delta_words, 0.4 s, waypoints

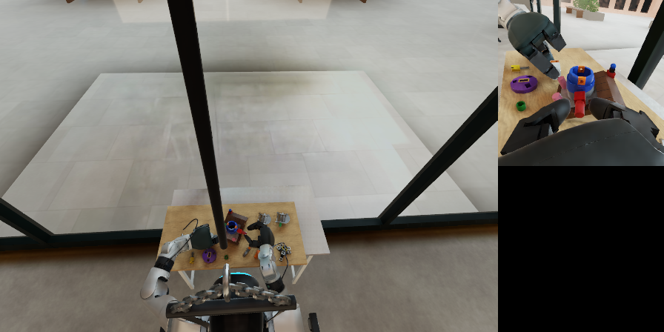R 8 895 413, -88 25 39, 37 -12 92, 23, tips -26 63 125, -26 93 122, -58 39 54. L -170 943 410, 2 86 51, 100 -1 -3, 60, tips 17 42 128, 18 109 127, 46 35 50. Camera 1056, 1 75 66, 100 -1 0

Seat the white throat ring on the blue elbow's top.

R right 0 open 6t500501500i500500500 L left 1 down 10 near 2 tipleft 1 open 6t500501500
